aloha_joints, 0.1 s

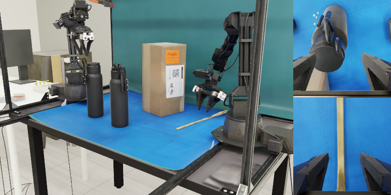R joints -49 11 32 25 69 -143, 157 -228 55, -48 11 -87, 18 98 2, 40. L joints -29 -17 8 -1 99 78, -130 235 300, -1 -1 -100, 29 96 -1, 59. Camera -990 -812 438, 76 60 -25, 62 -78 0
[-0.510, -0.300, 0.138, -0.011, 1.722, 1.356, 1.00, -0.854, 0.185, 0.550, 0.443, 1.200, -2.496, 0.67]

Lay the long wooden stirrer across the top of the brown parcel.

[-0.510, -0.300, 0.138, -0.011, 1.722, 1.356, 1.00, -0.853, 0.205, 0.556, 0.440, 1.185, -2.506, 0.58]
